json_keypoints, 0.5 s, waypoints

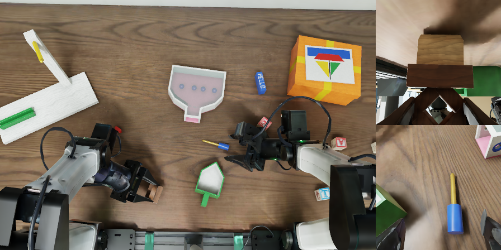R 253 -104 49, 17 80 -57, 95 -28 -11, 64. L 128 110 63, -25 -72 -65, 94 -34 2, 40. Camera 27 30 892, 33 -1 -95, 1 -100 2
{"right": {"points": [232.9, -201.0, 117.8, 213.1, -92.8, 54.0, 293.0, -116.0, 44.9]}, "left": {"points": [158.0, 196.1, 141.0, 155.9, 99.3, 63.9, 99.5, 119.9, 63.0]}}

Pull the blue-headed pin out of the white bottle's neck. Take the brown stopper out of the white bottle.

{"right": {"points": [280.7, -153.0, 199.0, 262.7, -51.9, 116.8, 333.5, -125.7, 81.6]}, "left": {"points": [154.9, 196.9, 135.2, 133.4, 102.9, 63.1, 114.5, 109.2, 63.3]}}
